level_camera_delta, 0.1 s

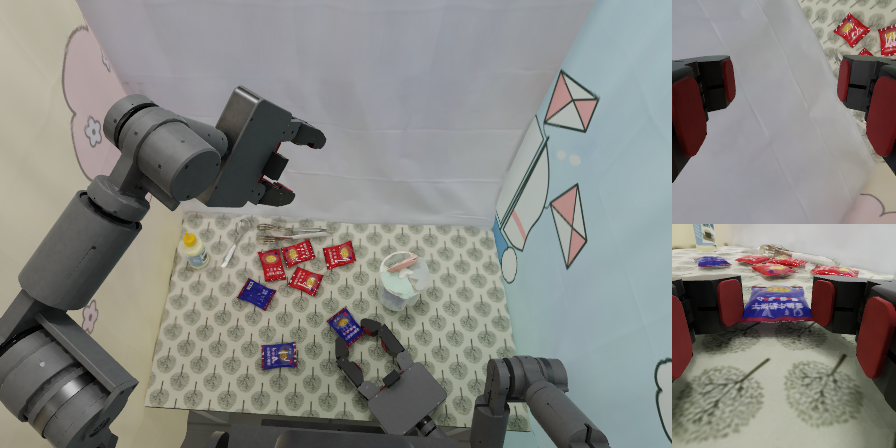R 52 1231 340, -58 16 80, 81 -3 59, 50. L -70 726 542, 32 82 48, -54 57 -62, 106. Camera 1261, 0 87 49, 100 0 0

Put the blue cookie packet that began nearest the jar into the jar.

R487468519513501489490 L504499498500500499500
